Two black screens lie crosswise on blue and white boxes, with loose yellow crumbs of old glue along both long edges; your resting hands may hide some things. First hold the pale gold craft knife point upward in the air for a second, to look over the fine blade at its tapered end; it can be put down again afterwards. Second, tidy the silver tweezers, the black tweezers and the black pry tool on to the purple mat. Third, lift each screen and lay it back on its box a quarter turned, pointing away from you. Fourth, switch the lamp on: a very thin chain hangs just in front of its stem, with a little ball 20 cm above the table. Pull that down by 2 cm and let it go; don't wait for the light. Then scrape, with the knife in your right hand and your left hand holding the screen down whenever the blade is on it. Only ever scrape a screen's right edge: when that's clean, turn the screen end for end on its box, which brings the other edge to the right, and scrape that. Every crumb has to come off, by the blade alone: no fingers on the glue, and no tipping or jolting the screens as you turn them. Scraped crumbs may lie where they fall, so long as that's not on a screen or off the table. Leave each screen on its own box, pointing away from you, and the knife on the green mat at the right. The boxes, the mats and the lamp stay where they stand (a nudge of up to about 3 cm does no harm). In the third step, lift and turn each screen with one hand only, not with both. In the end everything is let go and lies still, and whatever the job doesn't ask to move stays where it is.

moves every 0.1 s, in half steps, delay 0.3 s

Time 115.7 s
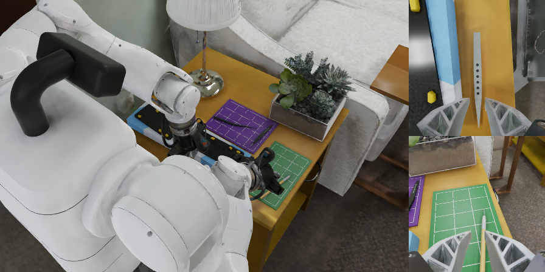C550 R550748425553565554568505427022e511689307 L491762449510599508437512423018e420642450

R504494474497502498500 L507506497e522492499
R501496479 L507502504503500502500
R499498483498502499500 L507502504
R503498483 L508502502
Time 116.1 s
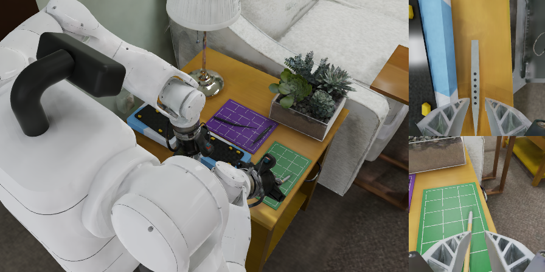C550 R551747420556564553567503426022e510688303 L493764447509599507437511423017e424643449

R504496486499502497500 L503502502
R504496486 L503502499
R501498487 L502504501
R500498488498502499500 L503502502e514492499
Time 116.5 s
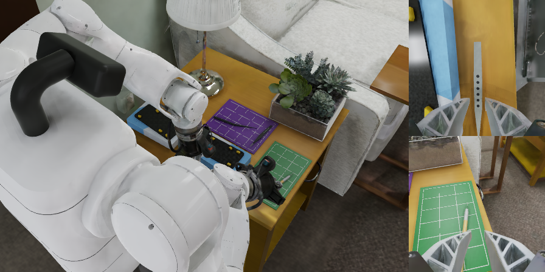C550 R551746417557564551566501425022e509687300 L494765447508599508437511423017e426643449

R502498492 Le514492499
L505498508
L504498505
L502498504
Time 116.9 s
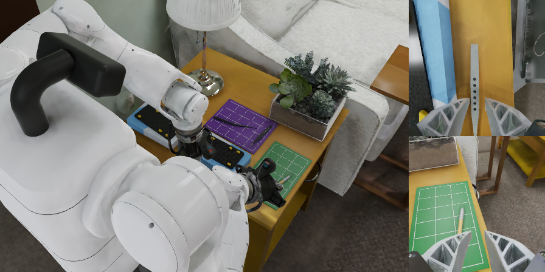C550 R551746415558564551566500425022e509687299 L494765446508599508438511423017e427642449

hold
hold
hold
hold
hold
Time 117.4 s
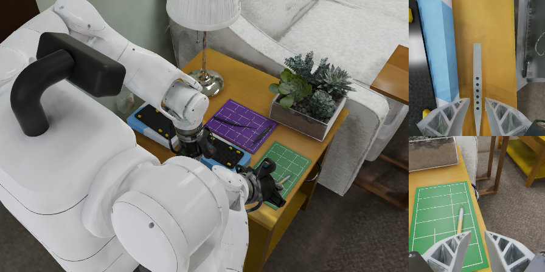C550 R551746415558564550566500425022e509687299 L494765447508599508437511423017e428642449

hold
L500506500
L502512501
L500516500501502503500
L498518499
L499518497
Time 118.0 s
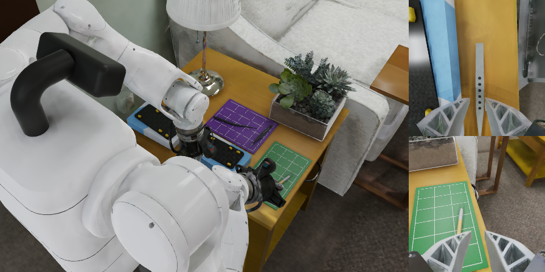C550 R551746415558564550566500424022e509687299 L495765447508599509438512423017e428642449

L498518499500502500500
L498512499
L498508499
L498506499e510494499
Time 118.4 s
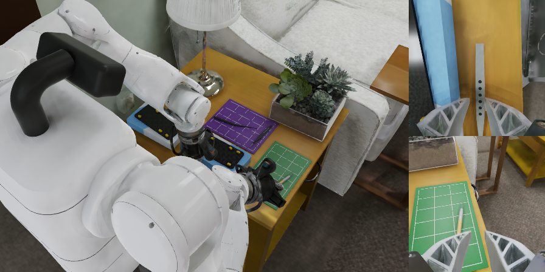C550 R551746415558564550566500424022e509687299 L495769447507599509437512424017e430643448

L498506499e510492499
L501504503
L502502501
L500504500
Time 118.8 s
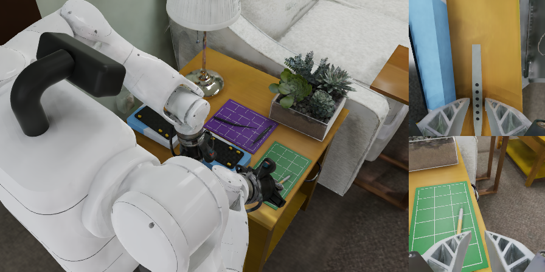C550 R551746415558564550566500424022e509687299 L494770447507599509436511424017e431644448

L498504499
L500500500
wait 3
L500500500500500500483
L500502500500500500483
L500502500500500500493
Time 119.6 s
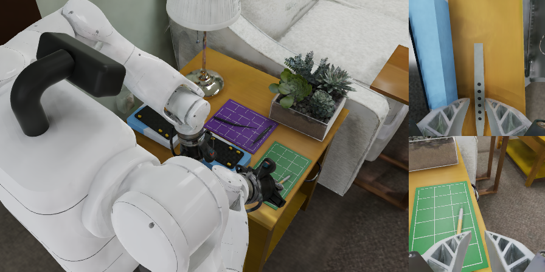C550 R551746415558564550566500424022e509687299 L495770448507599509436512424017e431643448

L498502499500500500494
L499502497500500500494
hold
L500468500503498499494
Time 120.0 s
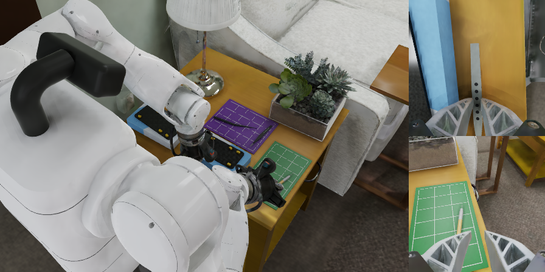C550 R551746415558564550566500424022e509687299 L495770448507599509436512424008e431642448

L501434503504494498494
L518402517505492496494
L528390528508490495494
L540392542509490493494
L547400551509488493494
L549426559510488494494
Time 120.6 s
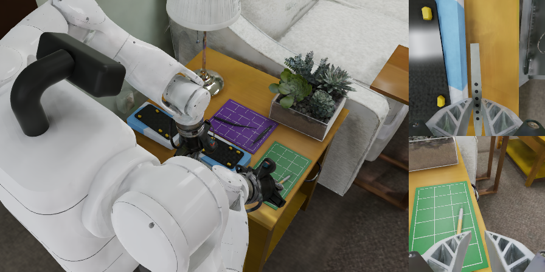C550 R551746415558564550566500424022e509687299 L496754450507599513441515421008e428635450

L549452559510490494494e531464495
L542466558508490495494e535470493
L528476542507494497494
L529496541507492497494
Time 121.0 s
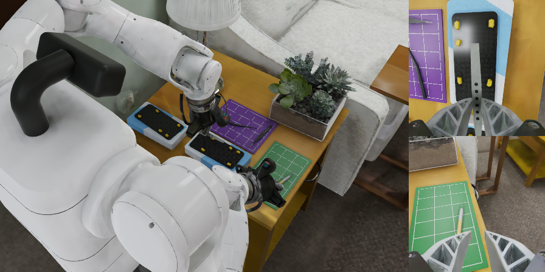C550 R551746415558564550566500424022e509687299 L503741459509598518447520418008e429628451

L537514548507492497494
L545518557508490495494e547512484
L526512534504494498494e533502487
L519526530505494499494
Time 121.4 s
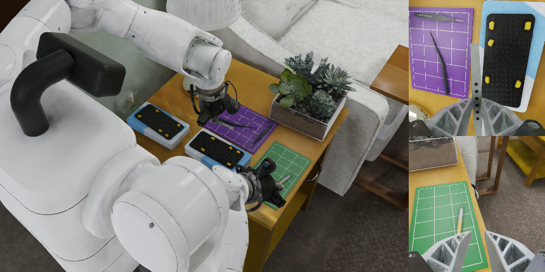C550 R551746415558564550566500424022e509687299 L511739469511596524453526416008e436626449

L525544536507492497494
L528558535505492496494
L517538519502494497494
L508544514504494498494
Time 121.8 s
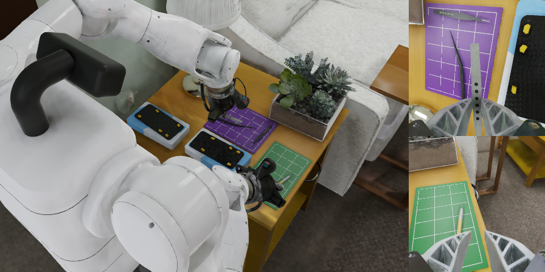C550 R551746415558564550566500424022e509687299 L517744477512595529458531415008e442630446

L512554514504494498494
L509562508504494498494e531544472
L507550509504496498494
L500540507
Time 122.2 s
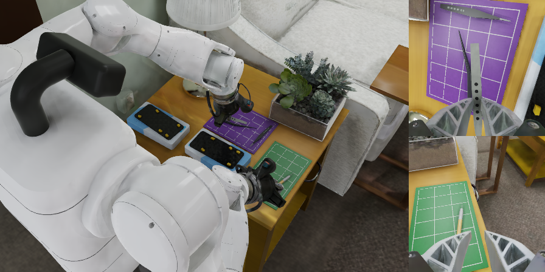C550 R551746415558564550566500424022e509687299 L521754481513594532462534414008e448638442

L500532504502496501494
L499528502
L500522500501498498494
L499518502
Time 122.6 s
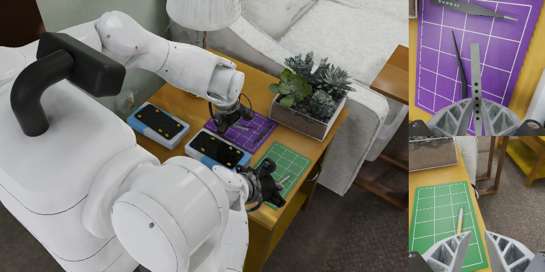C550 R551746415558564550566500424022e509687299 L522761483513593534465536414008e452645438

L499516502
L500516500
L500516500
L500514500500498500494
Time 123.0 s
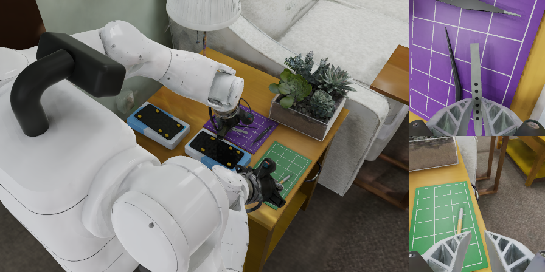C550 R551746415558564550566500424022e509687299 L522765483513593534466537414008e453648435

L500506500
hold
hold
hold
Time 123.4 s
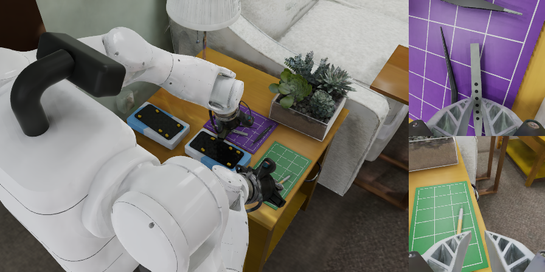C550 R551746415558564550566500424022e509687299 L522768483513593535466537413008e454651433

L500500500500500500515
L500500500500500500515
L500500500500500500511
hold
hold
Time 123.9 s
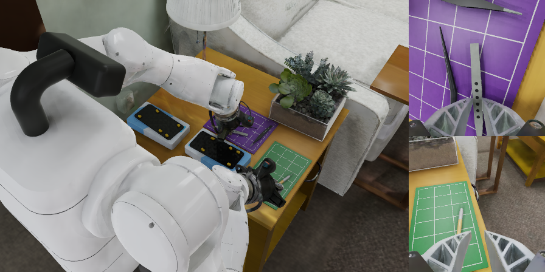C550 R551746415558564550566500424022e509687299 L522768483513593535467537413015e454651433

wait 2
L495474488493504503500
L488448477488508509500
L481426461484514511500
L474424445479516511500
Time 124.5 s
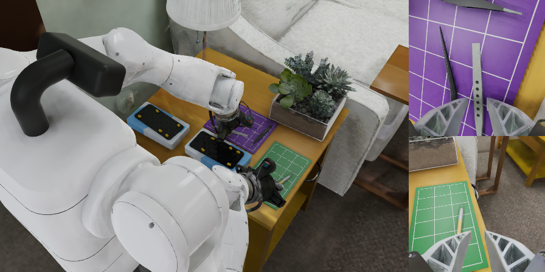C550 R551746415558564550566500424022e509687299 L522768482513593533466536413021e454649434

L471446443479516511500
L475468455485514510500
L479484462489510507500
L483490469491508504500
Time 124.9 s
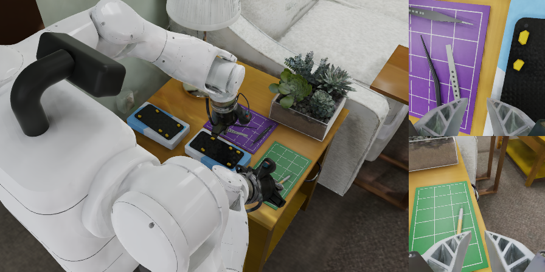C550 R551746415558564550566500424022e509687299 L516755470507598517455518413021e449637441

L489502479491508504500
L491512488491508504500
L492516493492506505500
L492516493495504504500
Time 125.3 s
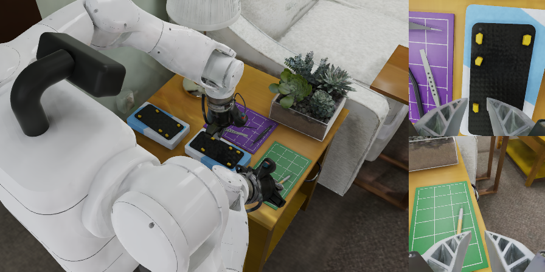C550 R551746415558564550566500424022e509687299 L513753463504600508448509415021e448633443

L494514494496504502500
L492514493493504503500
L492514493493504503500
L494512494496504502500
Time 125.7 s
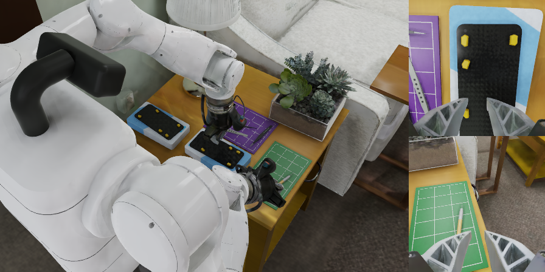C550 R551746415558564550566500424022e509687299 L512756461502600504446504416021e450634442

L497508498
hold
hold
hold
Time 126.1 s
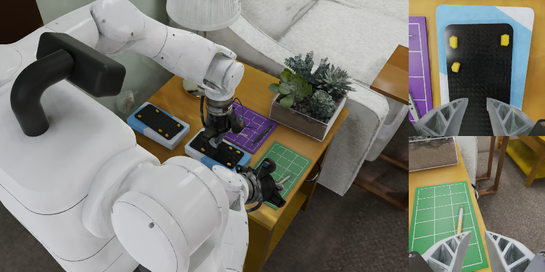C550 R551746415558564550566500424022e509687299 L511758459501600500444500417021e451636441

L497502501499502502540
L498504499499500502540
L500504500500500500540
L500504500500500500537
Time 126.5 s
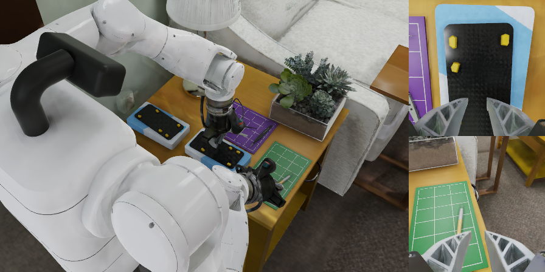C550 R551746415558564550566500424022e509687299 L511758459500600500443500418035e451636441

L500506500500500500525
L500508500500500500510
L500512500
L500514500
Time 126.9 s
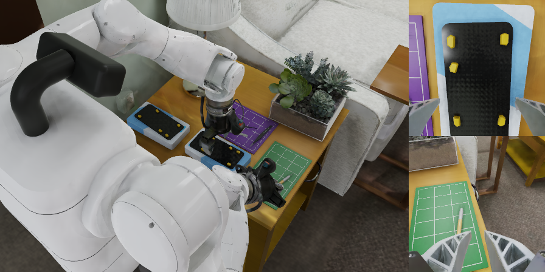C550 R551746415558564550566500424022e509687299 L511759459500600500443500418086e451637440

L498510499
L498510499
L500514500
L500512500500498500500
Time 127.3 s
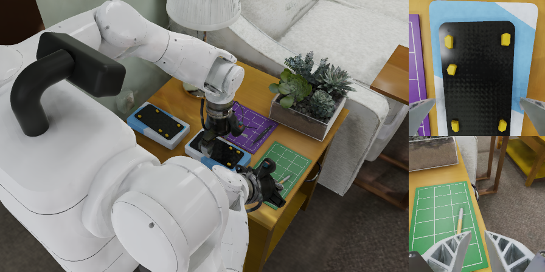C550 R551746415558564550566500424022e509687299 L511761459500600500443500418091e452638440

L500506500
L500504500
hold
L503502499
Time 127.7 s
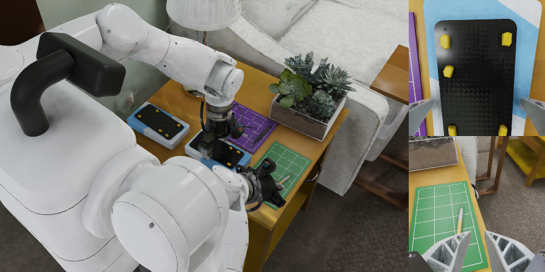C550 R551746415558564550566500424022e509687299 L510763459500600500444500417091e452640439

L503502499
L501504498
L501504498
L500500500
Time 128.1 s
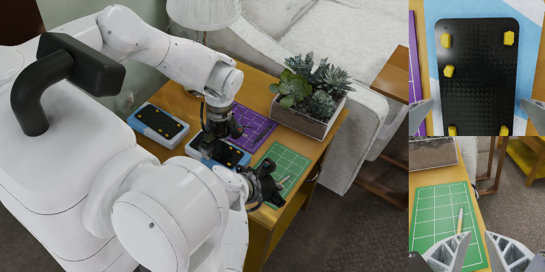C550 R551746415558564550566500424022e509687299 L511763459500600500444500417091e452640439

hold
L500498500
L500496500
hold
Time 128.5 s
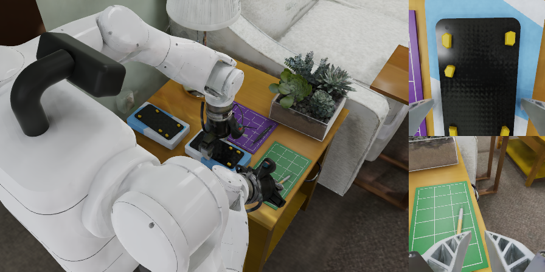C550 R551746415558564550566500424022e509687299 L511763460500600500444500417091e452640439

L501496498500500500494
L500496496500500500494
L501496498500500500489
L503498499500500500489
L503498499500500500489
L502498501500500500489
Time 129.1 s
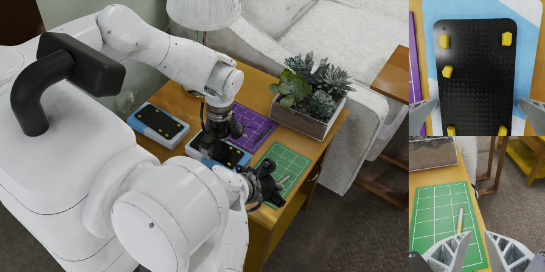C550 R551746415558564550566500424022e509687299 L510763459500600500444500417083e452640439

L500498500500500500490
L500498500500500500494
L502490501500500500494
L500480500500500500494
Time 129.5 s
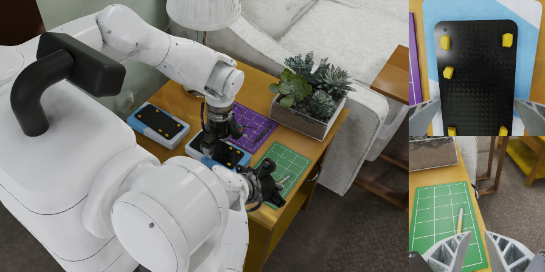C550 R551746415558564550566500424022e509687299 L511763459500600500444500417075e452640439

L502472501500484500504
L505470503501468498500
L510470503501464498500
L507472500498464499500
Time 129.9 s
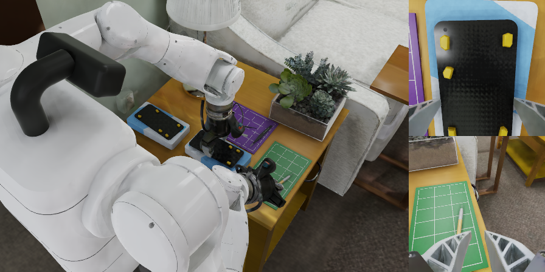C550 R551746415558564550566500424022e509687299 L510760459499600500448499415075e451638440

L509480501499466497500
L506488501501466498500
L504496498500464500500
L505502496497464501500
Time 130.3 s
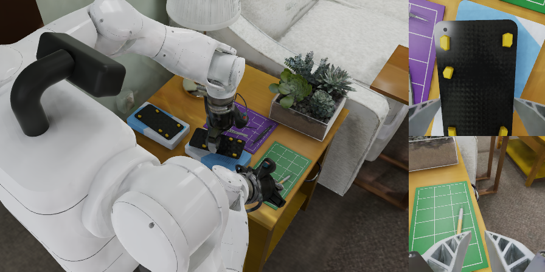C550 R551746415558564550566500424022e509687299 L512755460500600501472501404075e449637441

L505502499498464499500
L504502500498464499500e504502498
L502504497498464499500e514486497
L502500513504466500500
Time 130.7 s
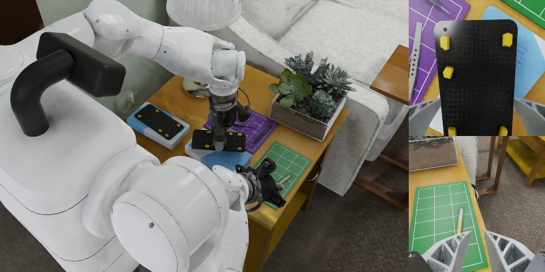C550 R551746415558564550566500424022e509687299 L513754461500600501499501400075e448639442

L503498514503466502500
L504500505500464500500e509498496
L502500508502466501500
L502498508502466501500
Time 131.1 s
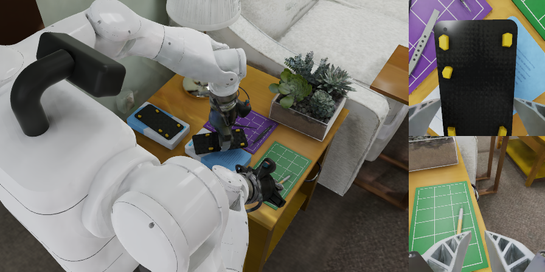C550 R551746415558564550566500424022e509687299 L513754460500600499526499404075e449639441

L505508503500464500500
L504518500500464500500
L503522502500464500500e514510488
L504522500500464500500e514508488
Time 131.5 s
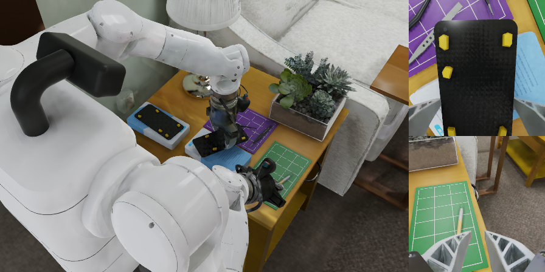C550 R551746415558564550566500424022e509687299 L514754461500600500551500414075e450640440

L499520509503470502500
L500520504502474501500
L501520498500478500500
L503512499500486500500
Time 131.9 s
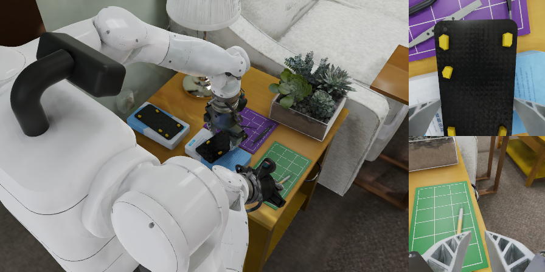C550 R551746415558564550566500424022e509687299 L515758461500600499569500428075e452642438

L500512500
L500514500
L498514499
L498512499
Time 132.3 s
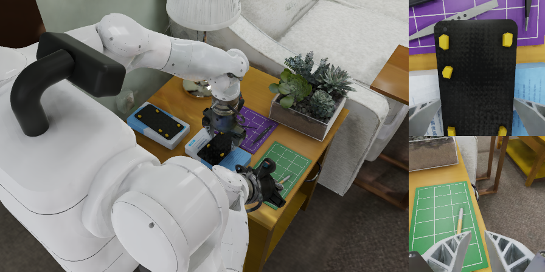C550 R551746415558564550566500424022e509687299 L515761462500600500578500437075e453645436

L498508499
L498504499
hold
hold
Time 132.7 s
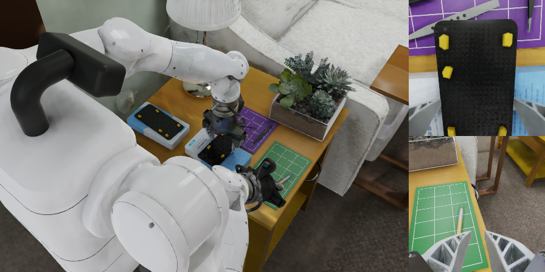C550 R551746415558564550566500424022e509687299 L515762462500600500578500438075e454647435

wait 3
L498502499500500500514
L498500499500500500514
L500500500500500500510
hold
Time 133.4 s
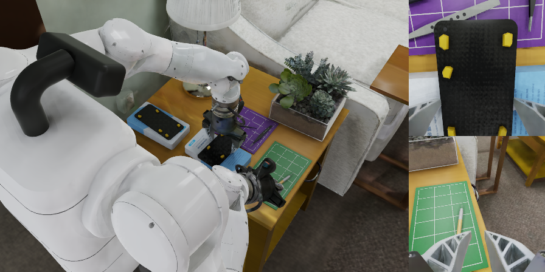C550 R551746415558564550566500424022e509687299 L515763462500600500578500437079e454647435

hold
hold
hold
L495492501500518500500
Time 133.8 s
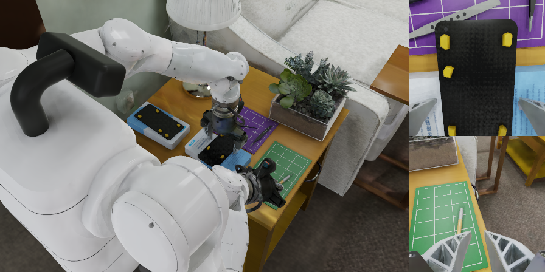C550 R551746415558564550566500424022e509687299 L515763462500600500578500437088e454647435

L491482504500534500500
L478476513500538500500
L473476519500538500500
L461478523500538500500
L455478525500538500500
